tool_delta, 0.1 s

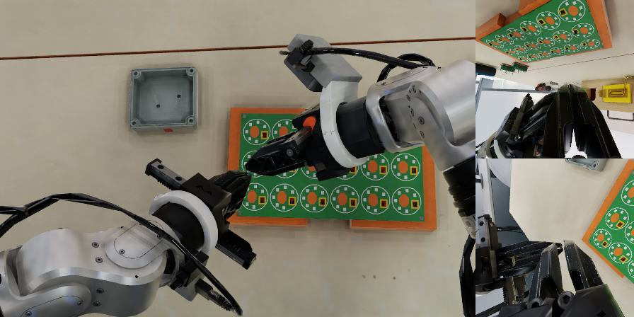R -28 565 150, -81 58 -9, 44 71 55, 8. L -44 572 133, 45 70 56, -82 8 56, 2. Camera 690, -8 96 26, 100 8 0

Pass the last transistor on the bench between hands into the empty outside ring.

R500500500500500499492 L500500500500500500498
